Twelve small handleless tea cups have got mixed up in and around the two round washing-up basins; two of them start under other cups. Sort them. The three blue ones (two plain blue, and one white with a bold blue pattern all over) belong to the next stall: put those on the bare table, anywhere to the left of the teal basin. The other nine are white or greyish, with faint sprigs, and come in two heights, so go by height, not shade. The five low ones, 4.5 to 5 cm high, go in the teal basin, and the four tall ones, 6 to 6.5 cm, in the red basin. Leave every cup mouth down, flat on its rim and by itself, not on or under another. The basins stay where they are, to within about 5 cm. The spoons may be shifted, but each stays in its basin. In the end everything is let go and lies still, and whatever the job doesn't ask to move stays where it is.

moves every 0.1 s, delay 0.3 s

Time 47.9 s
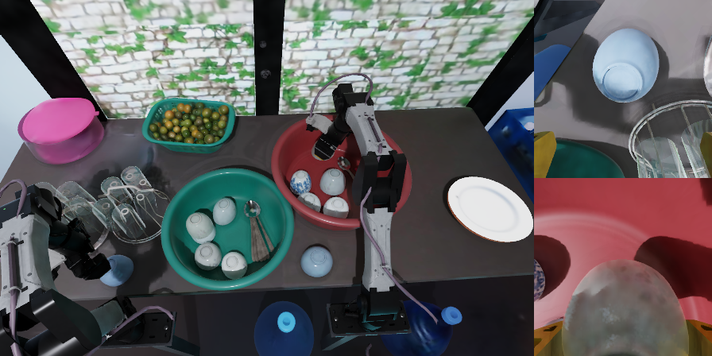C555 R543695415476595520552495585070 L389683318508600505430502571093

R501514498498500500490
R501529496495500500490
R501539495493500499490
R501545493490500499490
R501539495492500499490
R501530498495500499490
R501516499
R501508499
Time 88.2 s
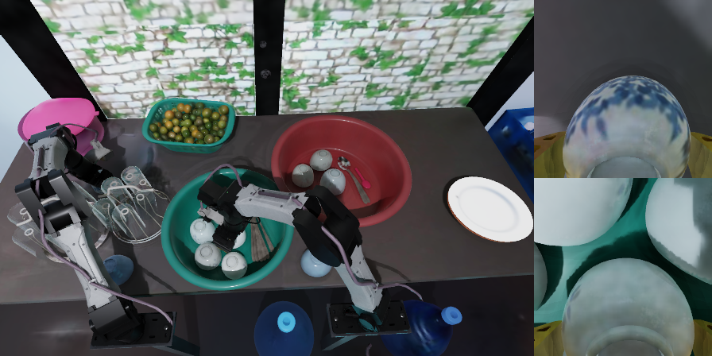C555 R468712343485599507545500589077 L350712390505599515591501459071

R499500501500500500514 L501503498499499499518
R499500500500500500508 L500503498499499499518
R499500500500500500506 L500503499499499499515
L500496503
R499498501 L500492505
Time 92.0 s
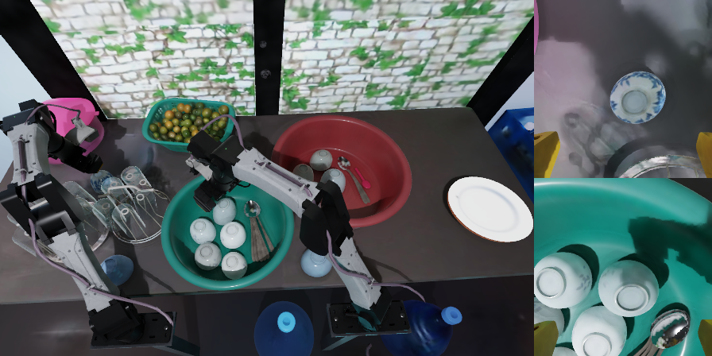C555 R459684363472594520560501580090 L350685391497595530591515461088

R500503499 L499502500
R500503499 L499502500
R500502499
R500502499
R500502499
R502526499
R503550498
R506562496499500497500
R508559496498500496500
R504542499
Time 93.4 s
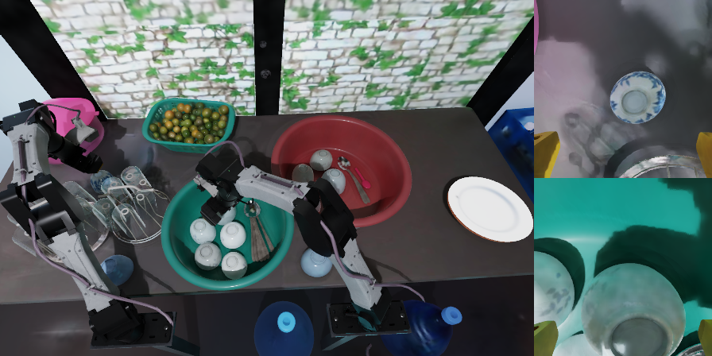C555 R459704363471593521560501580090 L350685391497595530591515461088

R502516500499500497500
R502516500499500497500
R503516500498500497500
R503515500498500497500
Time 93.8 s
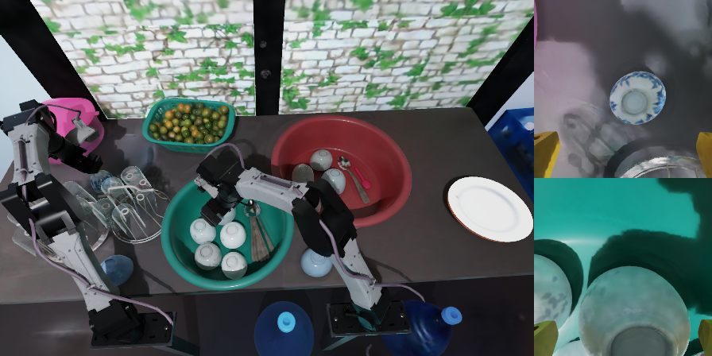C555 R459705363470593521560501580090 L350685391497595530591515461088

R502513500
R501507500
R501502501
hold
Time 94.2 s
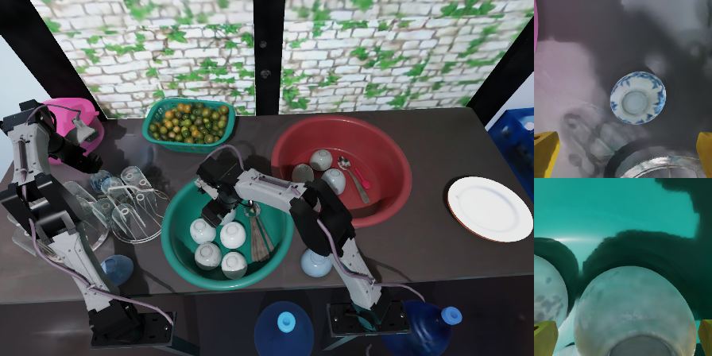C555 R459708363472594520560501580090 L350685391497595530591515461088

hold
hold
hold
hold
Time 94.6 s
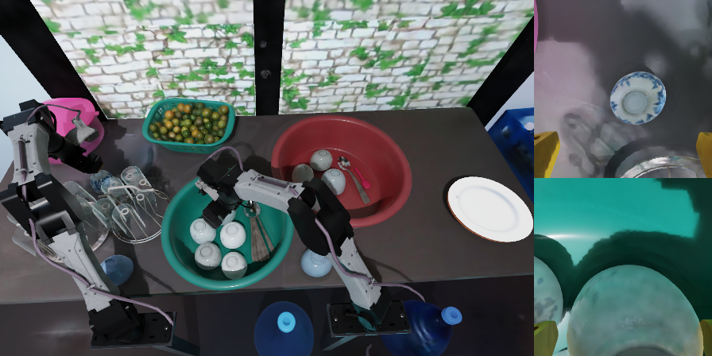C555 R459709363473594520560501580090 L350685391497595530591515461088

R500499500501499500460 L500484500504500502506
R499499500501499500460 L500468500509500504506
R499499500500500500460 L505441500514500507500
R499499500500500500460 L511414498519500509500
R495477503502500503460 L534408494517500506500
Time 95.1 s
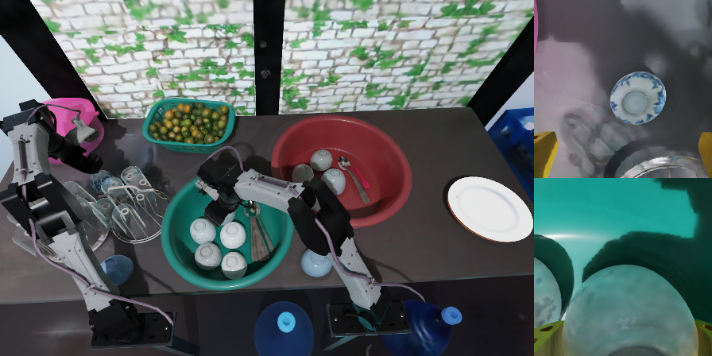C555 R460709363473594520560500580074 L350685391497595530591515461092

R491455506504500506490 L555414493514500502500
R491438506505500507490 L577436492509499497500
R489425507506500508490 L586455491506498495500
R496412505506500508490 L588474484500496493500
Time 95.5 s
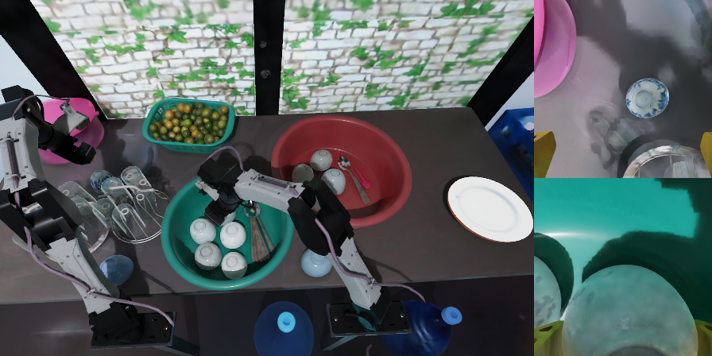C555 R460709363474595519560500580075 L354666390492590542589526463093

R501400505506501509490 L586488479495494492500
R513392506507502509490 L582496477492492493500
R524389507508503510490 L580498476491491494500
R545406506506503509490 L579497474493491496500
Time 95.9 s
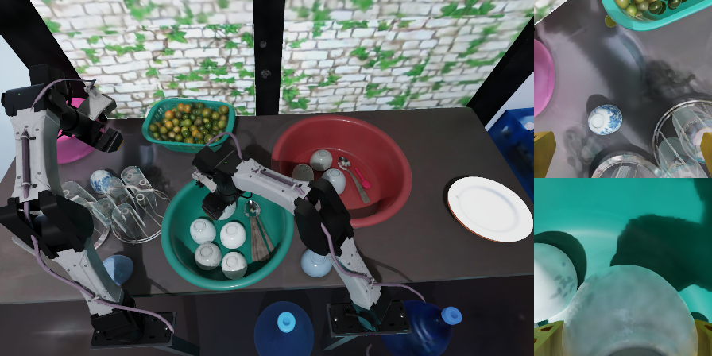C555 R461696362476596517560500580075 L383652389499588547588523459093

R560424504505503507490 L577494473495490497500
R573444502504503505490 L576493470498490498500
R578460499503502504490 L574493469500489498500
R579474498502501504490 L572496467502489498500
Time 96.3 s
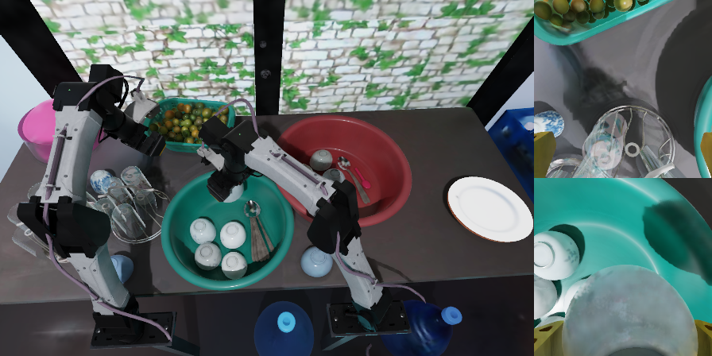C555 R469674364476595519562500578075 L410654384505593537589513456093

R577480499502500505490 L570499466504489498500
R577483498503500504490 L568505466505488498500
R575484498503499504490 L566509465505488498500
R574485498504499505490 L563512464506488497500
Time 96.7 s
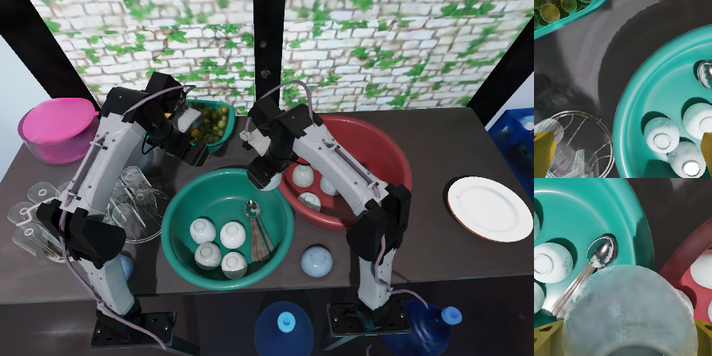C555 R499663367478595523569499573075 L444654373508594534589508455093

R573486498504498504490 L562513463507488495500
R572492497504497504490 L560513462509488493500
R569498496504496504490 L559512461511488490500
R560519496503496503490 L558512459511488488500
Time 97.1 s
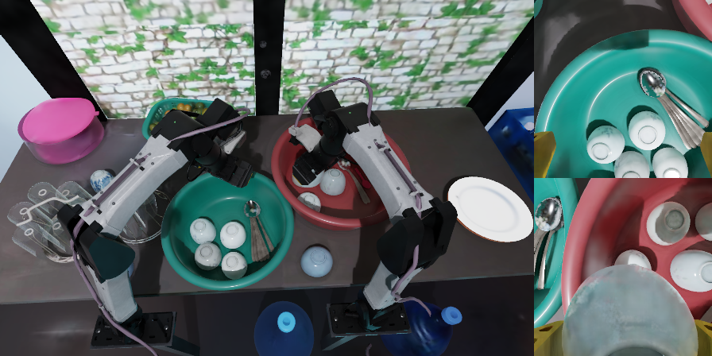C555 R528662369479595524574499567075 L472659361511593536590507456093

R549534498504495503490 L556512458510488486500
R531553497503495503490 L556507458509488486500
R518563496501495504490 L556506459507488488500
R504556494500496504490 L559506460504489491500
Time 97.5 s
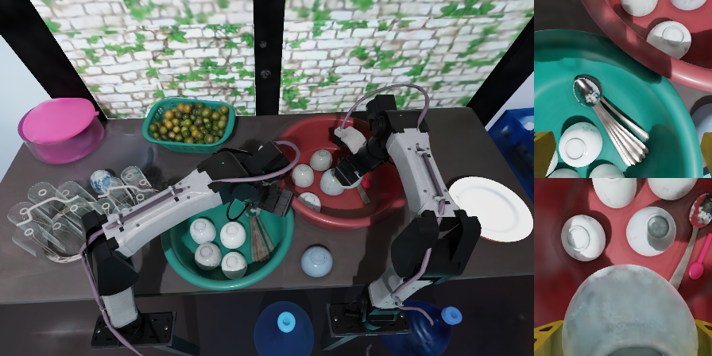C555 R553666370481595525578499563075 L495666348519588543591501458093

R498546495500497504490 L565505462503489493500
R494526497500498504490 L549522472501490498500
R494511497499498505490 L534541482501490501500
R494499500501499504490 L513553495499491511500
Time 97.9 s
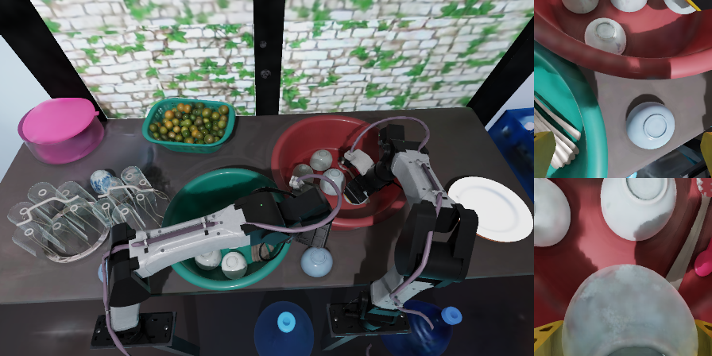C555 R564689370481595525577499564075 L517669331529583547591491460093

R494495502502499504490 L503553503498492517500
R494495502502499504490 L501529506500494511500
R494495501502499504490 L503508507503495502500
R495496501502499503490 L501492506504496497500
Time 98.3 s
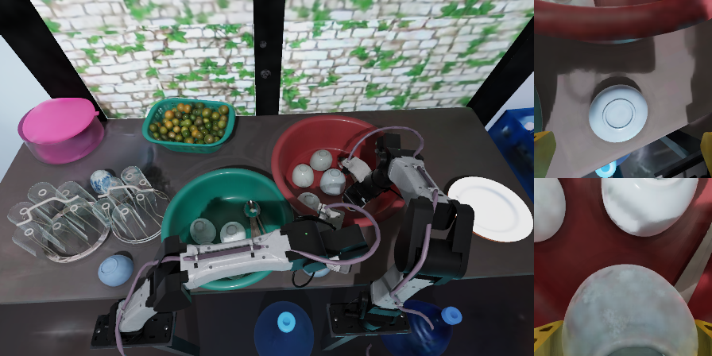C555 R564696368480595524576500565075 L531685320519588544593498464093

R497496501 L500488506504496497500
R498497501 L499490506504497498500
R499497500 L499490506504497498500
R500497500 L498493505504497499500
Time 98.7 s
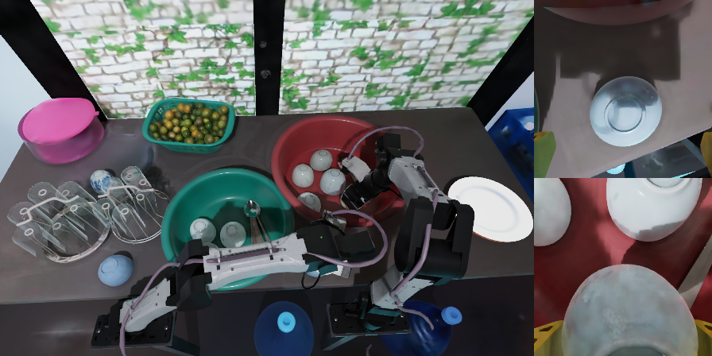C555 R562696369477594524575502566075 L532692320511590543594504466093

R501498500 L498494504503498499500
R501498500 L499495503
R501498500 L499495501
R501498500 L499496500
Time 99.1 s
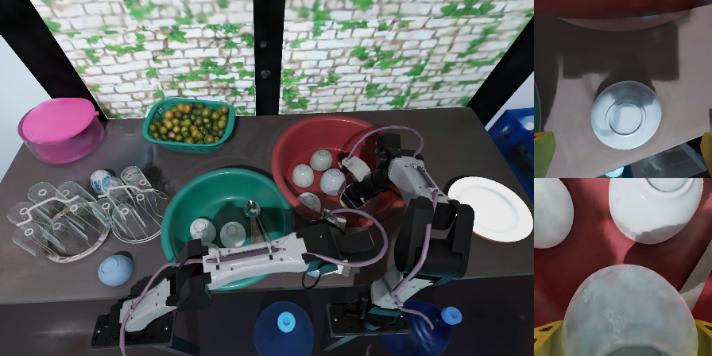C555 R562696369476594524575502566075 L532691321511589545595504468093

L500496500
L500497499
L500496499
L499497499
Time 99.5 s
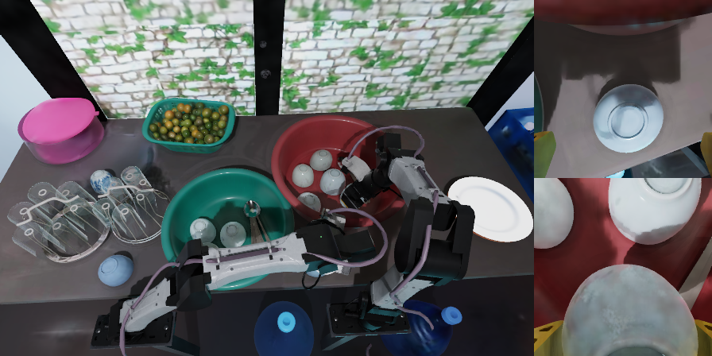C555 R562695369476594525575502566075 L532690321511588546595505469093

L499497499
hold
L499502499
L499505499
L499505499
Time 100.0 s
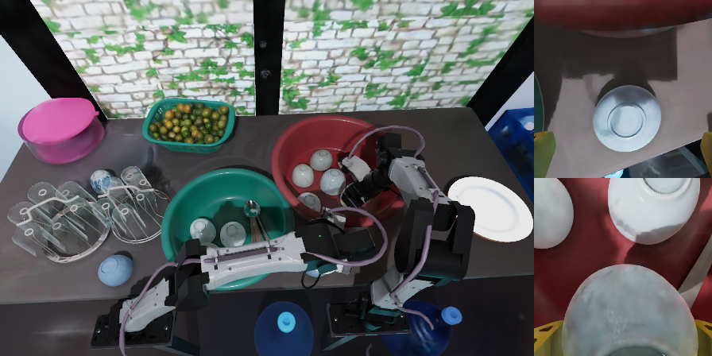C555 R562695369476594525575501566075 L532689321512588546595503469093

L500505499
L500503500
L501502500
L501502500
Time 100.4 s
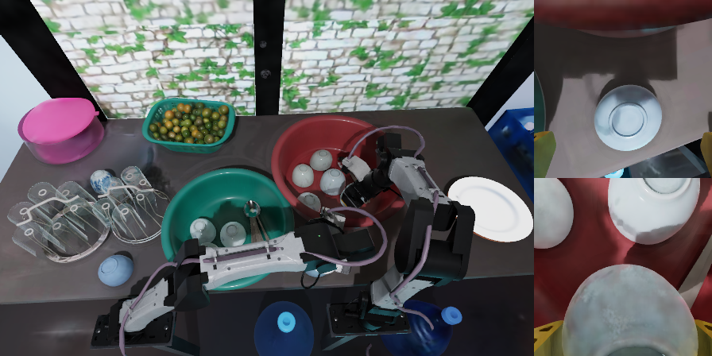C555 R562695369476594525575501566075 L531689321512588546595504469093

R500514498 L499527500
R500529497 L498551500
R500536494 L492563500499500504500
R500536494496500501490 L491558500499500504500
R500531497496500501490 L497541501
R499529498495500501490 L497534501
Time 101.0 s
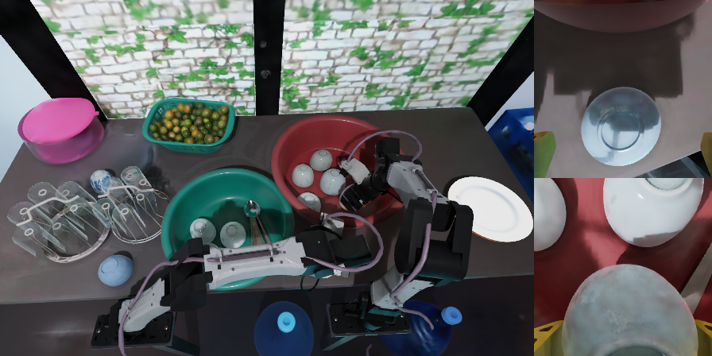C555 R562698370477593528575499566075 L533696322515587547595501469093

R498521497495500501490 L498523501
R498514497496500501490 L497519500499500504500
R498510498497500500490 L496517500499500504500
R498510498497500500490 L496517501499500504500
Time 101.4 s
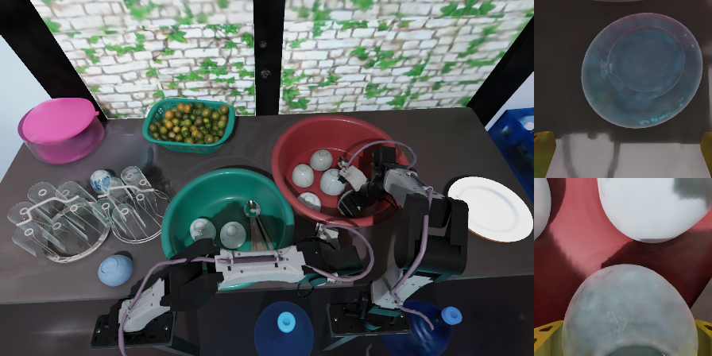C555 R562707369477593528575499566075 L532710322514587547595501469093

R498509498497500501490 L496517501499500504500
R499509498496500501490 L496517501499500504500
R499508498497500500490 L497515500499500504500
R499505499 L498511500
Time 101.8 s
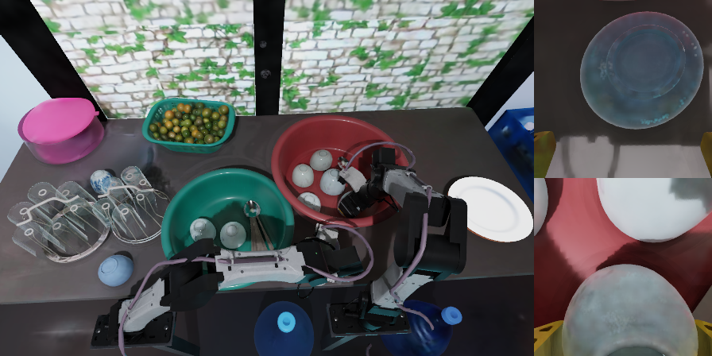C555 R562708369477593528575499566075 L532711322514587547595501469093

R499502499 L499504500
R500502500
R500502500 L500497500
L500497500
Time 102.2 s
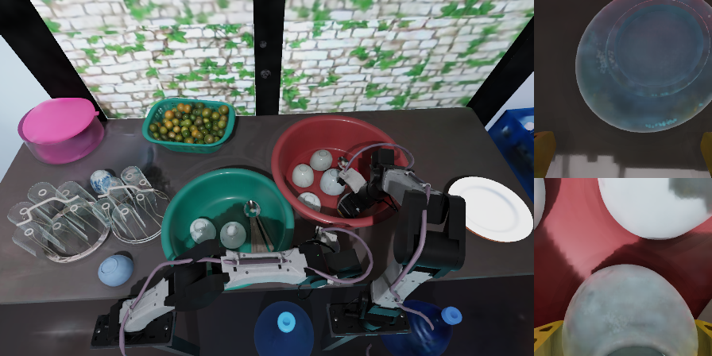C555 R562709369476594526575501566075 L531715321511588546595504469093

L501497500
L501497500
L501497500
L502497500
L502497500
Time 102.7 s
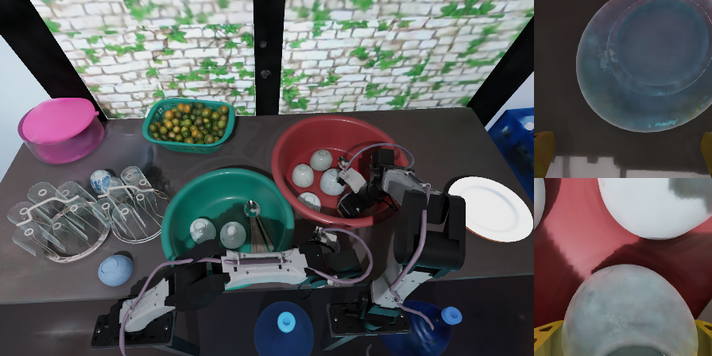C555 R562709369476594526575501566075 L531715321511588546595505469093

L502497500
L502497500
L504495500504501497500
L505492500508502496500
L504492501514502495500
L500490499519503496500
L500485500523504494500
L499479504526504493500
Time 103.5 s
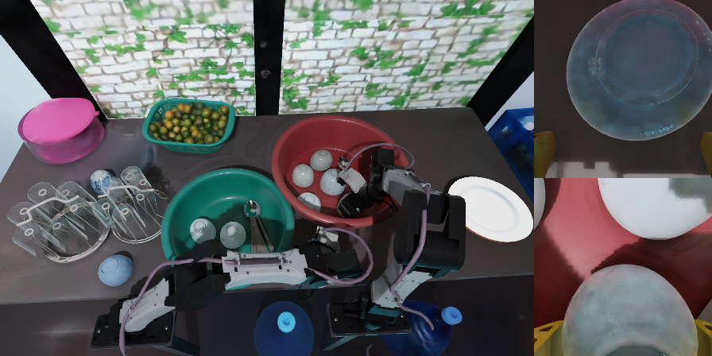C555 R562709369476594526575501566075 L533716322514586549595502469093

L496480510526503494500
L494483513526503496500
L494486517522502499500
L494487518519502501500
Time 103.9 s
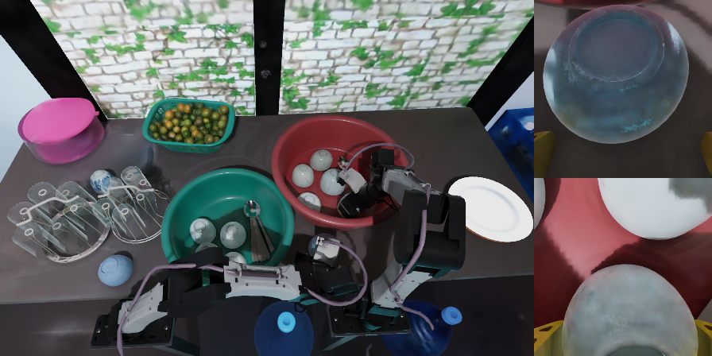C555 R562709369476594526575501566075 L536717323526572564594498465093

L497489518515501502500
L496495519512500503500
L495502518508500504500
L493510518505499506500
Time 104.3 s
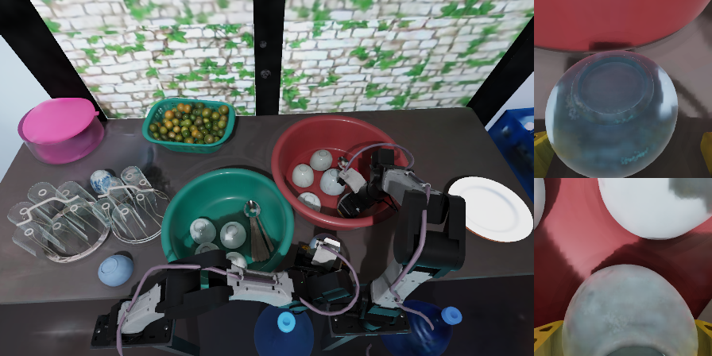C555 R562709369476594526575501566075 L539715327533557575592497462093

L491516514503499507500
L493516510502499505500
L496510507502499503500
L496506506
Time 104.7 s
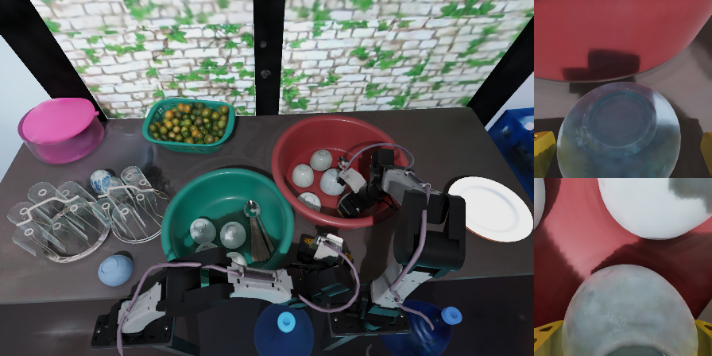C555 R562709369476594526575501566075 L540712332535549580592499460093

L496505506
L496505506
L496505506
L496505506
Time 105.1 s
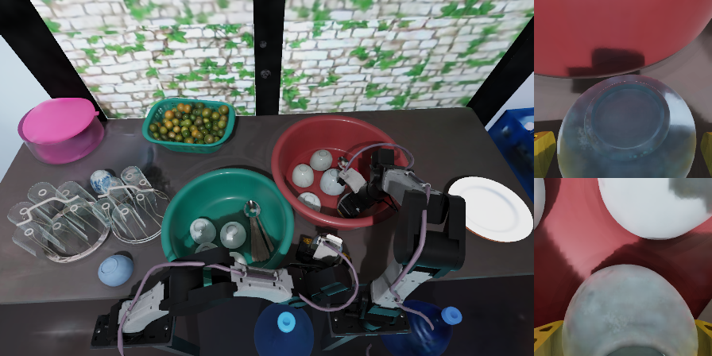C555 R562709369476594526575501566075 L540714332534550580591502460093

L496505505
L497503503
L498502501
hold
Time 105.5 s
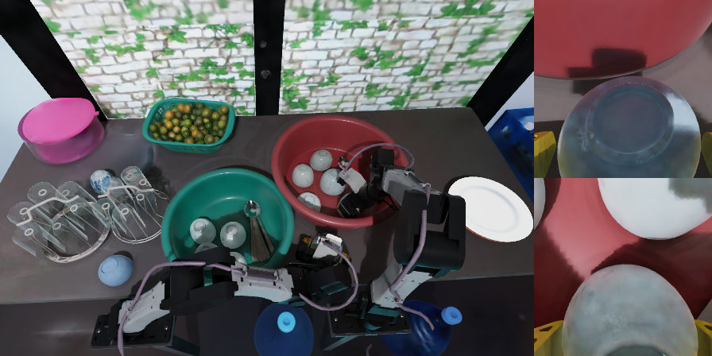C555 R562709369476594526575501566075 L539714333534549580592502460093

hold
L499502500
hold
hold
